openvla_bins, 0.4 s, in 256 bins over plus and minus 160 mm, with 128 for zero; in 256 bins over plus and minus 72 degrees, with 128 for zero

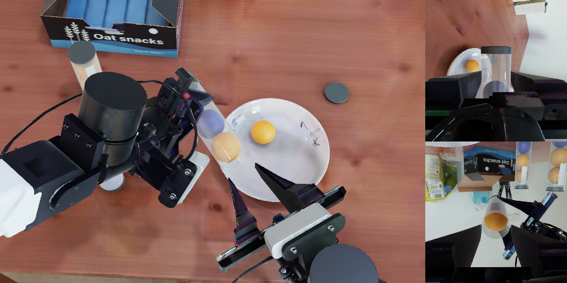R 43 47 615, -50 -71 50, -86 45 -23, 37. L -18 -43 661, 60 -32 73, 42 -65 -63, 41. Camera 741, 1 -44 -90

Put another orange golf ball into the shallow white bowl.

128 127 128 128 128 128 106 128 126 123 135 124 130 0
